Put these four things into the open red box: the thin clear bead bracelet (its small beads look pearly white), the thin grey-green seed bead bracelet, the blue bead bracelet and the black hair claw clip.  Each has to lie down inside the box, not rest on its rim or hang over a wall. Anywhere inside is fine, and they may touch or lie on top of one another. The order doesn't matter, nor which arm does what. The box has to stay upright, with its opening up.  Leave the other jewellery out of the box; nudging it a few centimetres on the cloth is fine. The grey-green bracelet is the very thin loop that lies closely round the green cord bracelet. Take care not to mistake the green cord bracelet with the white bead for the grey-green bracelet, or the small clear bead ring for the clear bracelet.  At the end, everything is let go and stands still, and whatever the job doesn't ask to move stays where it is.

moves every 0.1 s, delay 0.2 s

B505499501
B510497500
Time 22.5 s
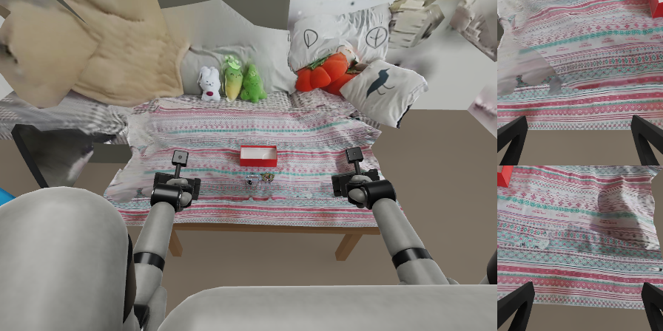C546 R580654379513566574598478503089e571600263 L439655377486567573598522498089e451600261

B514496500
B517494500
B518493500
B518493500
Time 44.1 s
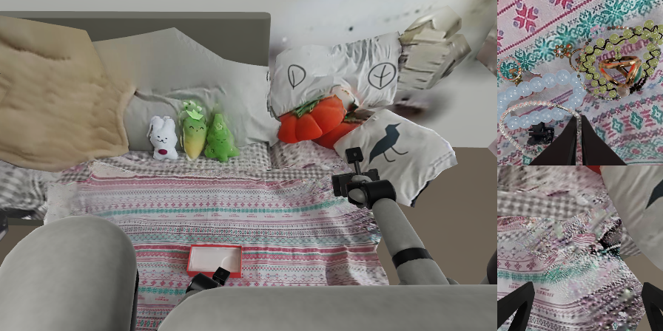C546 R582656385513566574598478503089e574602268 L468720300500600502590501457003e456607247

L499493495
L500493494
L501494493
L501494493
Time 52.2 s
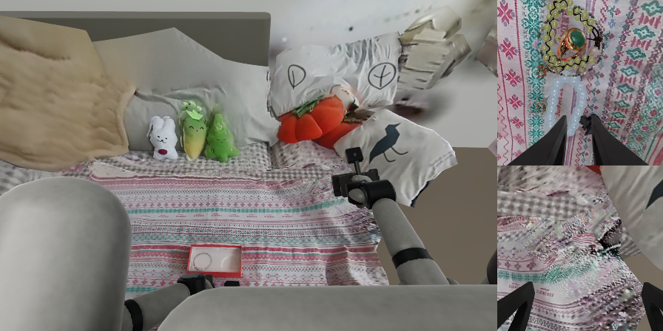C546 R582656385513566574598478503089e574602268 L465713304500600499515499401020e438593261

hold
hold
hold
hold
hold
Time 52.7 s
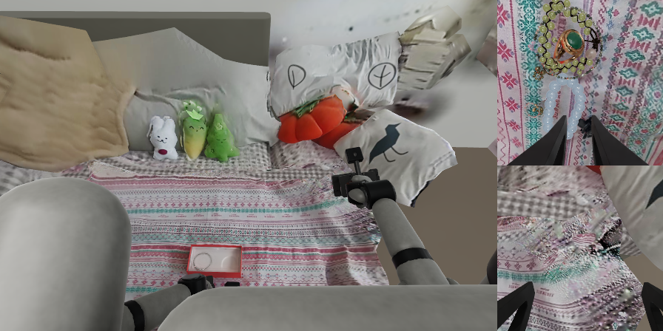C546 R582656385513566574598478503089e574602268 L465714304500600499515499401020e438594261

hold
hold
hold
L500504500
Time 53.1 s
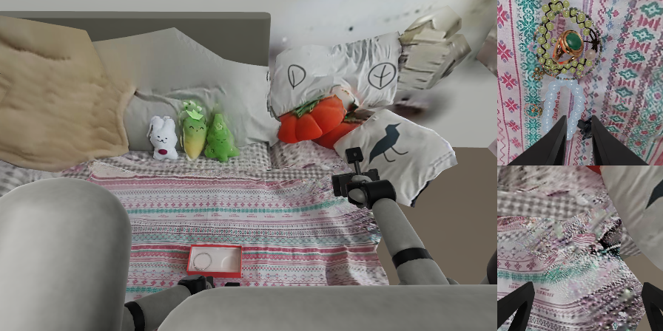C546 R582656385513566574598478503089e574602268 L466714304500600500515500401020e439594261

L501507500500501501500
L503509500
L506508501
L504508502
L501508501
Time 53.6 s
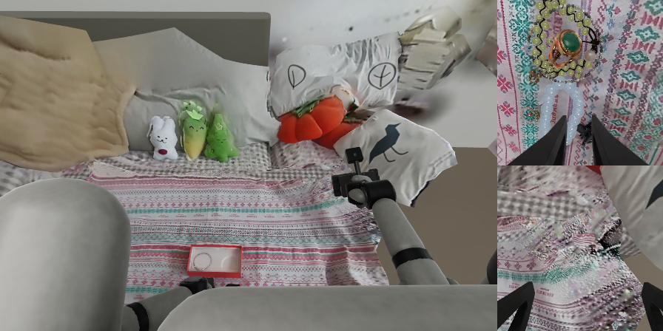C546 R582656385513566574598478503089e574602268 L466717304499600500514500401020e441595261

L501508500
L502507499
L503505500
L502504501
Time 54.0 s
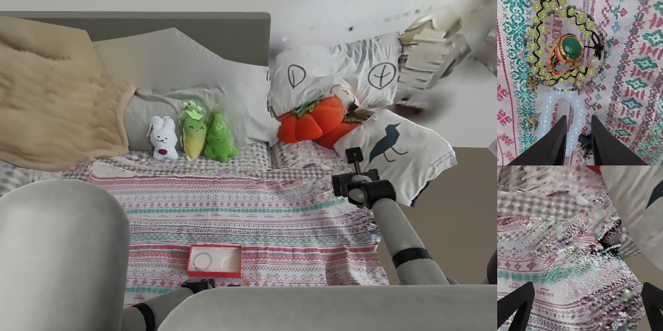C546 R582656385513566574598478503089e574602268 L466720304499600500514500401020e443597262

L501503501
L501502501
L501502500500501499479
L501501500500501499479
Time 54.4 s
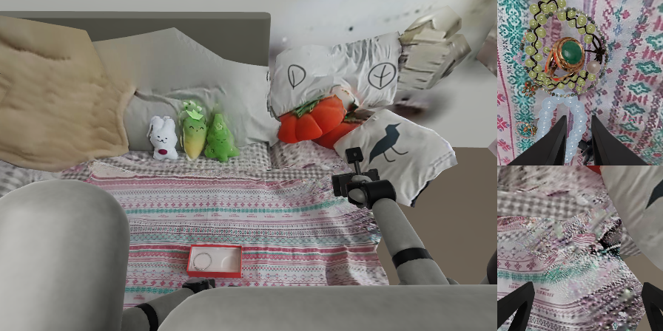C546 R582656385513566574598478503089e574602268 L466721304499600500514500401020e445598262

L500501500500500500490
L500501500500500500490
L500501500500500500490
L496500499
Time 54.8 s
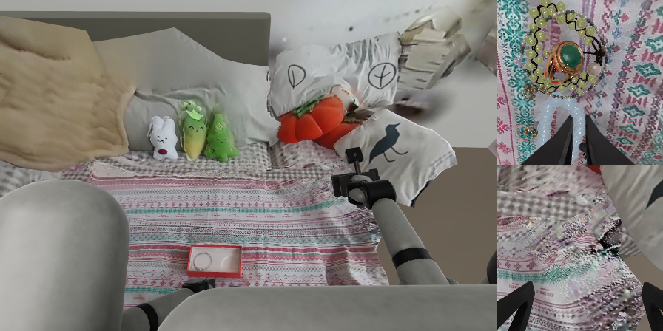C546 R582656385513566574598478503089e574602268 L466721304500600500513500401010e445598262

L492499498
L494499499
L495495499
L500491500
L499490499
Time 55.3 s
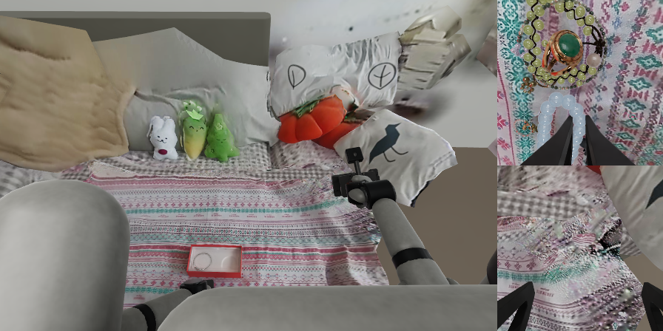C546 R582656385513566574598478503089e574602268 L465721304500600501513501401010e444597262

L497490497
L495489499
L497491501
L497495501
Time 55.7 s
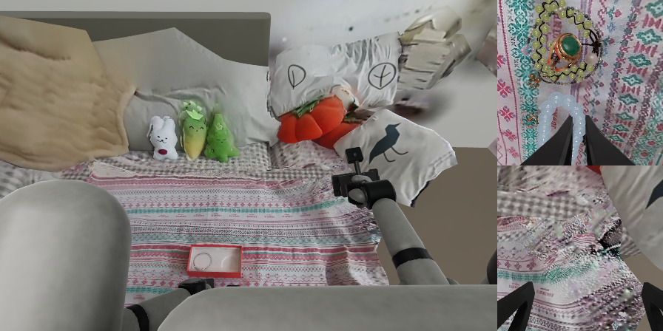C546 R582656385513566574598478503089e574602268 L466717304501600502513501401010e441596261

L498498499
L498499497
L498499498
L498499498
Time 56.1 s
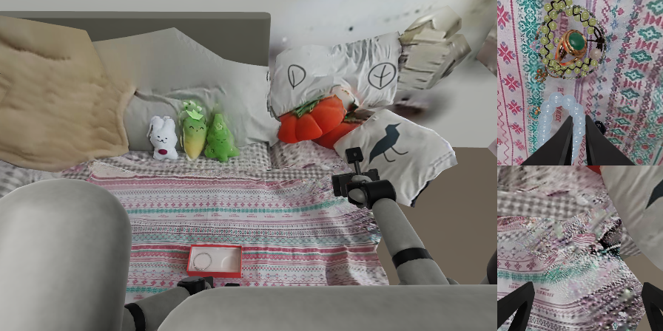C546 R582656385513566574598478503089e574602268 L465715305500600502513502401010e439595260

hold
hold
hold
hold
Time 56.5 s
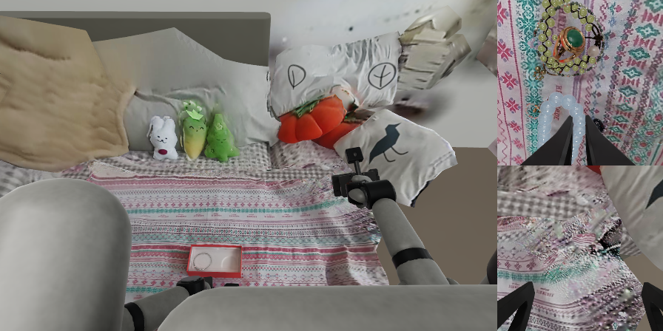C546 R582656385513566574598478503089e574602268 L465715304500600501513501401010e438594260

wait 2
L503488505503500500490
L506476511506499500490
L509466521511499500490
L508461528515498501490
L511473532514499500490
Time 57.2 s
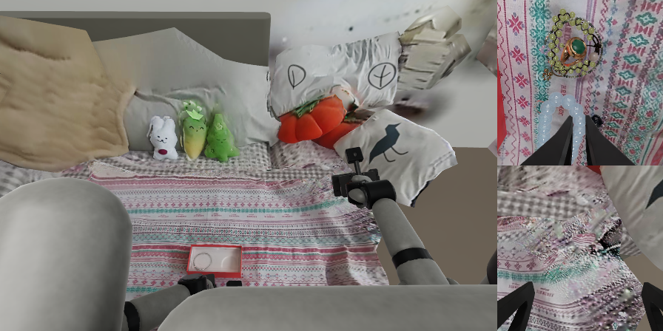C546 R582656385513566574598478503089e574602268 L467709306501600505514505401010e436592260

L513487533511499500490
L513494531510499500490
L519495537511499500490
L517497540512499500490
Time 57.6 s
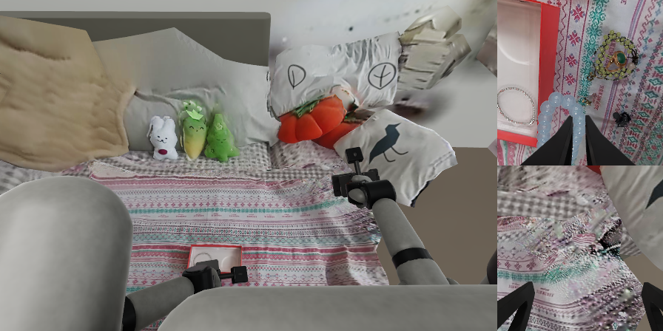C546 R582656385513566574598478503089e574602268 L471700316500598519516519403010e434591260

L518498538511499500490
L519502537511499499490
L519505536511499499490
L515504527509500499490
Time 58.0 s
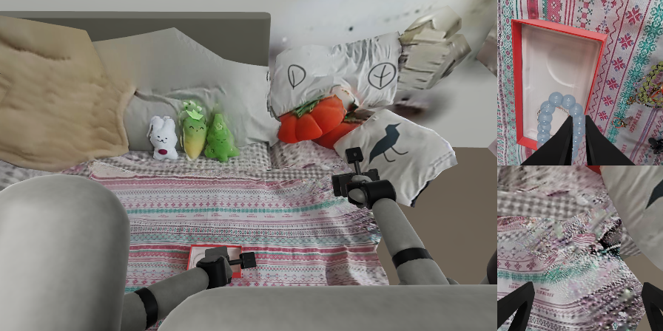C546 R582656385513566574598478503089e574602268 L477700329499595532518531407010e441595263

L512509514504501499490
L506514509
L503515508
L506508507
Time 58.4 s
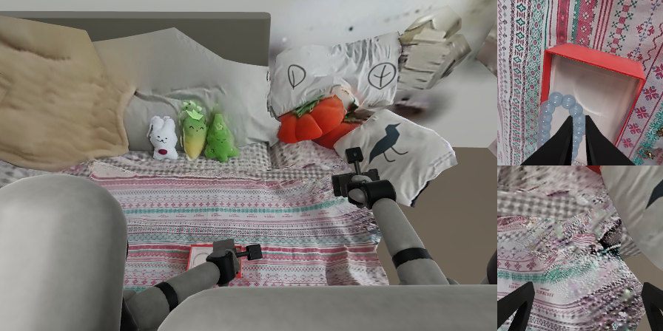C546 R582656385513566574598478503089e574602268 L480703337499592538518538409010e449598266

L506506505
L504507505
L502507505
L504506504
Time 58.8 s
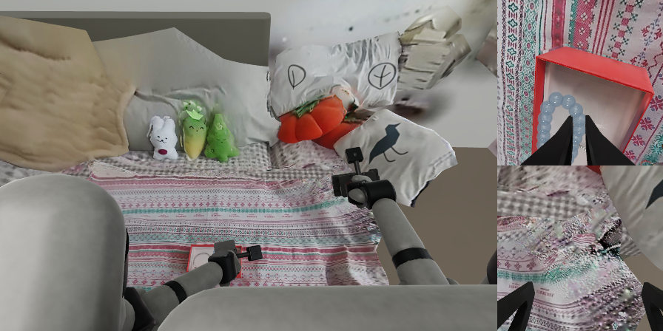C546 R582656385513566574598478503089e574602268 L481707338499592538518538409010e453599268

L504506505
L503507504
L504505503
L505501503502500499514
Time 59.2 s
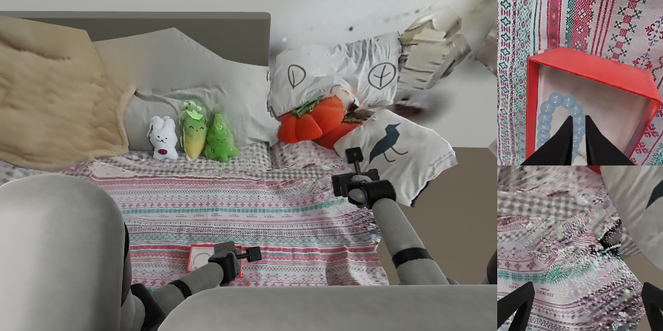C546 R582656385513566574598478503089e574602268 L480710339499592538518538409010e456600269

L504499504502500499511
L503499503502500500509
L503499503
L503500503
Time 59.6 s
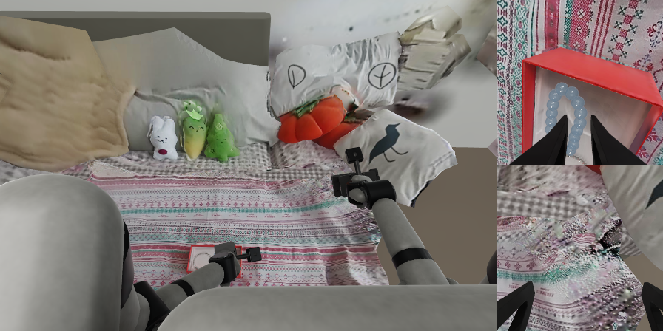C546 R582656385513566574598478503089e574602268 L481711339499592539518538409019e458600270

hold
hold
hold
hold
